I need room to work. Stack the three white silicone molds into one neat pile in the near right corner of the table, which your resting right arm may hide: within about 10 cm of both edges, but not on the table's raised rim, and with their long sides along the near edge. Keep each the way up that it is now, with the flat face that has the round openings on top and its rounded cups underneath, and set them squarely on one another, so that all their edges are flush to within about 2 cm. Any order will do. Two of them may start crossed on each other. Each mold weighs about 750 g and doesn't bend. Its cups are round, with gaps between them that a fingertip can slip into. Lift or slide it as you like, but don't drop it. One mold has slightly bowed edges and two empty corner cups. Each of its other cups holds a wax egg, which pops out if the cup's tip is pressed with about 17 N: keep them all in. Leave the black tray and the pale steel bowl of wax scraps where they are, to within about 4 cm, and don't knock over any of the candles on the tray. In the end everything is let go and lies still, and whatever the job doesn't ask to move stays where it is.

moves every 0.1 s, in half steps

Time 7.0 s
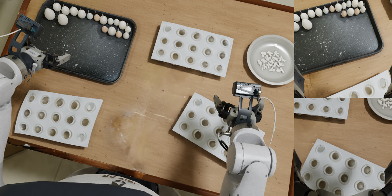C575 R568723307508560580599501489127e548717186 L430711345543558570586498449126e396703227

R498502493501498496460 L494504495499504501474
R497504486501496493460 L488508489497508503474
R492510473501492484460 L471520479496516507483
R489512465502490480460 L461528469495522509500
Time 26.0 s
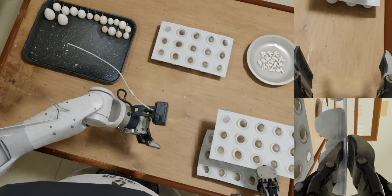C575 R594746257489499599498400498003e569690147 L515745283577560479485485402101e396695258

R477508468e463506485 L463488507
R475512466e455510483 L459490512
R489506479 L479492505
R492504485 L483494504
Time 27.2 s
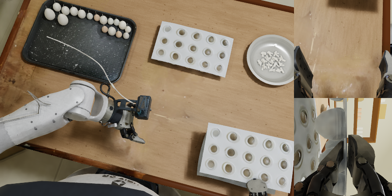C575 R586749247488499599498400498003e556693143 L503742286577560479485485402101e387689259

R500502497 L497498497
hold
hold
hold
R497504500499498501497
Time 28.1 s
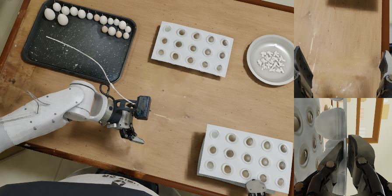C575 R586751247488501599499400501003e553695144 L502741286577560479485485402101e386689259

R504512498497502500497
R504514498
R501514499
R499514499
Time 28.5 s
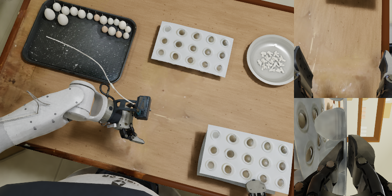C575 R587754247489502599498400502003e552697145 L502741286577560479485485402101e386689259

R497514500e485514511
R497514500e482514511
R503512500
R503514500
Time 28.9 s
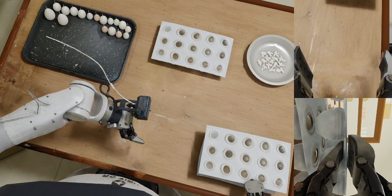C575 R586756247488501599498400501003e551699147 L502741286577560479485485402101e386689259

R501516499
R500512497
R500500500500500500497
hold
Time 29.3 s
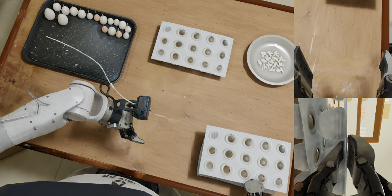C575 R587756247488501599498400500003e551699148 L502741286577560479485485402101e386689259

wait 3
R500502497500500500520
R499502499500500500520
R499504499499500501515
R501508499499500501505
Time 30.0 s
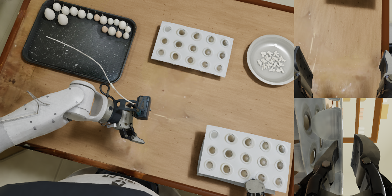C575 R587755247488499599497400499018e551699148 L502741286577560479485485402101e386689259

R501508499
R501510499
R501510499
R501510499496502502500
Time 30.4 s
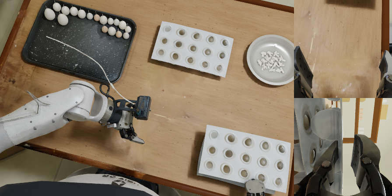C575 R587755247488499599497400499018e551699148 L502741286577560479485485402101e386689259

R501510499494502503500
R500514492489500503500
R496518483486500503500
R493520466485500505500e481486482
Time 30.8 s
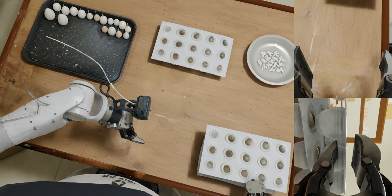C575 R587757245488505599498400505021e550697146 L502741286577560479485485402101e386689259

R488516454486500503500e476482475
R488504448486500503500
R487496447486500503500
R486478462486500503500
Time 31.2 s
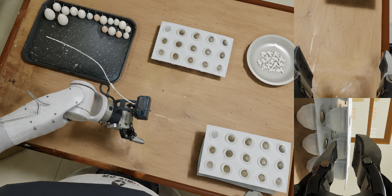C575 R585756237488514598501401514022e547692140 L502741286577560479485485402101e386689259

R486464479485500505500
R483456506489502503500
R478456526493504505500
R473462544497506506500
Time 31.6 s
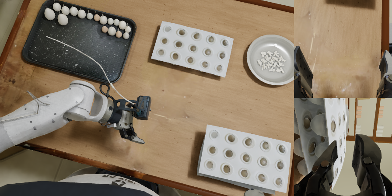C575 R582747240490520598504402520022e543685135 L502741286577560479485485402101e386689259

R475470551497506506500
R470478556496506507500
R469482561497506506500
R469484564497506506500
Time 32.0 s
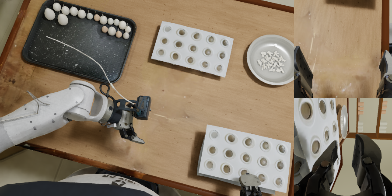C575 R577742252495522597509403522022e540686135 L502741286577560479485485402101e386689259

R470486565499508507500
R470488565499508507500
R467494565498506509500e504524517
R469498566499506507500e511526521
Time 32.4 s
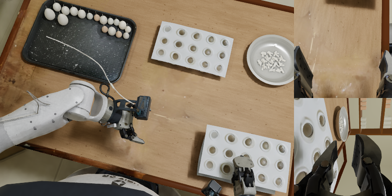C575 R573740265500523597515404523022e539691139 L502741286577560479485485402101e386689259

R466502566497506506500
R466504566496506507500
R467500568499508507500
R469502569499508507500e509536538
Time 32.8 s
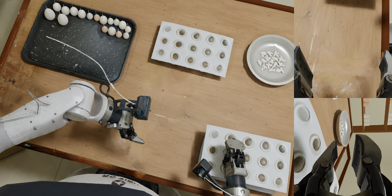C575 R568740278506526596520405524022e538698146 L502741286577560479485485402101e386689259

R466502569498506509500e519536539
R465504568496504507500
R467506568496506507500
R467506568499508507500
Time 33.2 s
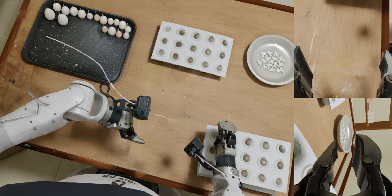C575 R563740292510528595526406525022e539706155 L502741286577560479485485402101e386689259

R467506568499508507500e512534555
R467508568496506507500e519532556
R465508568496504504500
R466506569496506507500
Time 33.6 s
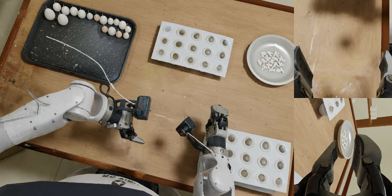C575 R558741305515530594531408525022e539712167 L502741286577560479485485402101e386689259

R466506569498506509500e498526567
R469506569499506507500e506522568
R465512568496506504500
R465518568496506507500
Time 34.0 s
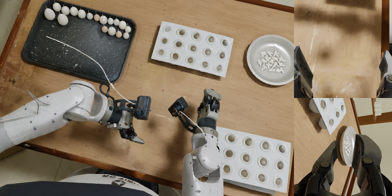C575 R553742319519533593537410524022e538716180 L502741286577560479485485402101e386689259

R466522566496506507500e492512571
R473526559496506504500e503508565
R472522551497502503500
R476520541497502503500
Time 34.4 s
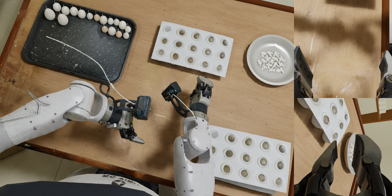C575 R549746329522535591541412524022e536718192 L502741286577560479485485402101e386689259

R484514523
R485512519499502501500
R488514519e507500522
R484514520497500503500e511500524
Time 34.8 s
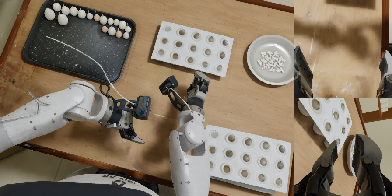C575 R547747334524536590543413523022e535718197 L502741286577560479485485402101e386689259

R488512516
R488510513
R489512512499500501500
R488512513
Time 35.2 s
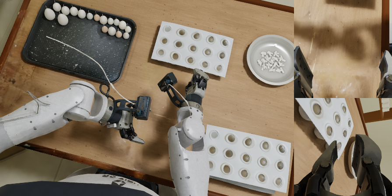C575 R546749336524536590544413523022e536718200 L502741286577560479485485402101e386689259

R488510513499502501500
R490508507
R490506502
R494506500
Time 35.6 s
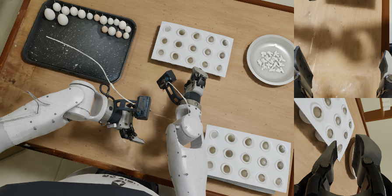C575 R545749338525536590544413523022e535718202 L502741286577560479485485402101e386689259

R494506500
R493506499
R493506499
R494504500
R497504500
hold
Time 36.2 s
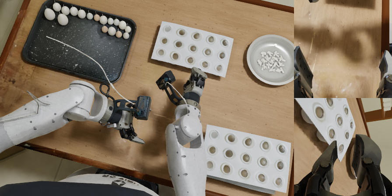C575 R545750338525537590544413523022e535718202 L502741286577560479485485402101e386689259

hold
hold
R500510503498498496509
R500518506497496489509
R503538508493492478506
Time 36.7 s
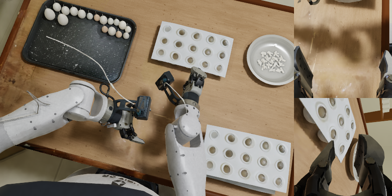C575 R545752339525537590538411526030e536717204 L502741286577560479485485402101e386689259

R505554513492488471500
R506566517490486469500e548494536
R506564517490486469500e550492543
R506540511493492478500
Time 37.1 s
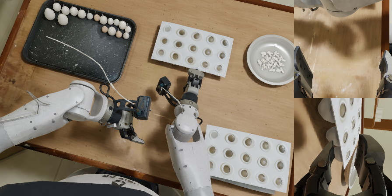C575 R546764341524537590517407533030e543716210 L502741286577560479485485402101e386689259

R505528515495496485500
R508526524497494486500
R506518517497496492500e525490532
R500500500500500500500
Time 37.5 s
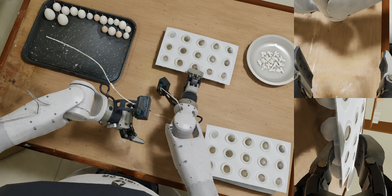C575 R547768343526537589511407535030e545715214 L502741286577560479485485402101e386689259

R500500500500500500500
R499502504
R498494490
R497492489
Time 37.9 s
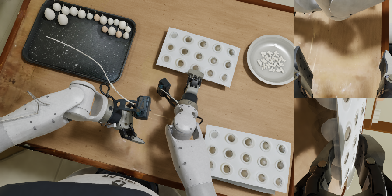C575 R547767341526537589511407535031e544716212 L502741286577560479485485402101e386689259

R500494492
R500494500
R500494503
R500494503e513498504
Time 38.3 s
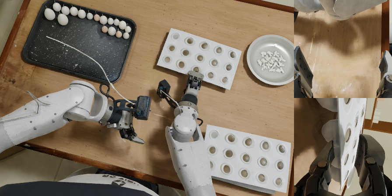C575 R546767341526537589511407536031e545716211 L502741286577560479485485402101e386689259

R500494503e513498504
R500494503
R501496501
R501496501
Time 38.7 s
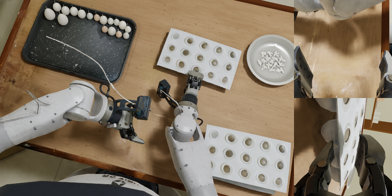C575 R546767341525537589511407535032e546716211 L502741286577560479485485402101e386689259

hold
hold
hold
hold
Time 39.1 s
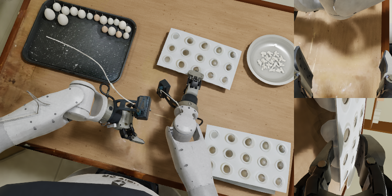C575 R546767341525537589511407535032e546716211 L502741286577560479485485402101e386689259

hold
R500500497
R498500490
R502504483497502500500
R508512477494504500500
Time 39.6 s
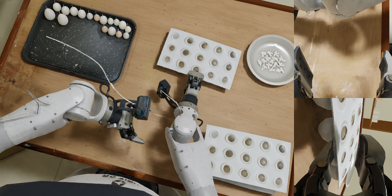C575 R547765340526536589512407535032e547716210 L502741286577560479485485402101e386689259

R520516481493508499500e517498496
R531520485490510499500e520496505
R518512495494504497500
R511512502
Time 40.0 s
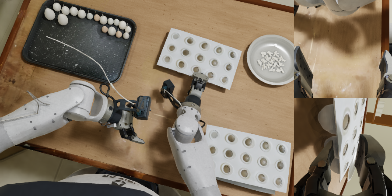C575 R551766338531539587513408537032e549716210 L502741286577560479485485402101e386689259

R512514505494502500500
R512514505494502500500
R509512508
R507514507
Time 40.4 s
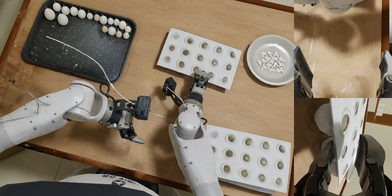C575 R553767341531540586513408538032e549715213 L502741286577560479485485402101e386689259

R505512507
R506510508
R505510507
R503510503
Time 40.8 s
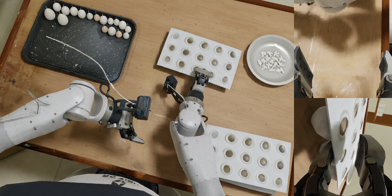C575 R554767343531540586513408538032e549715215 L502741286577560479485485402101e386689259

R501510499
R501510496
R501510496
R501510496
R501510496
R501510496
R501510496
R501510496497500500468
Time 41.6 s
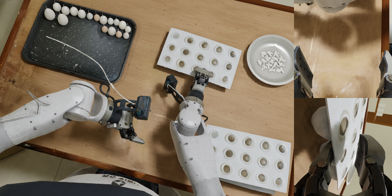C575 R554768343531540586513408538026e549715215 L502741286577560479485485402101e386689259

R501510496497500500468
R501506499497500500480
R500506497497500500490
R500506497497502500490
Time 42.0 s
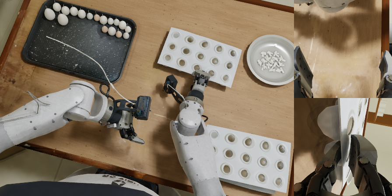C575 R554768343532541586513409538010e549714215 L502741286577560479485485402101e386689259

R500506497500502500490
R500506497
R501506496
R501500496
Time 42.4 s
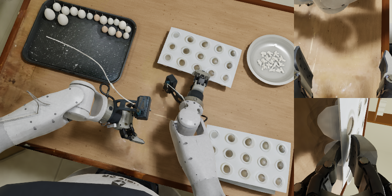C575 R554768343532540586513408538010e549715215 L502741286577560479485485402101e386689259

R500492497503500497490
R501474499510500495490
R500456500517500494490
R499440501522500493492
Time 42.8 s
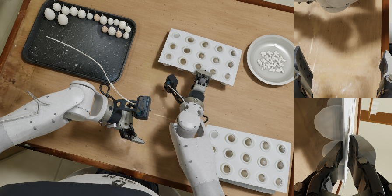C575 R555762343533533588510406531005e550715213 L502741286577560479485485402101e386689259

R497438500524500492494
R497436500524498492500e524498492
R496426504525498490500e530496497
R493418510528498490500
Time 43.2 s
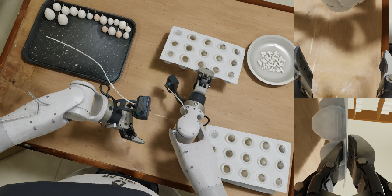C575 R555752342535519592504402518003e554715211 L502741286577560479485485402101e386689259

R491416510529498492497
R493444507518500495497
R497470506510500498497e512496505
R496484504e510496507
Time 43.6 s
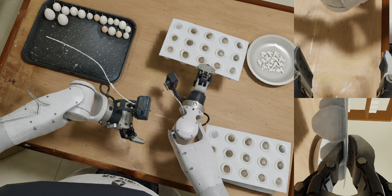C575 R554746342535510593501401510003e555715211 L502741286577560479485485402101e386689259

R497480506506498500497
R497482506
R497480506
R496484504
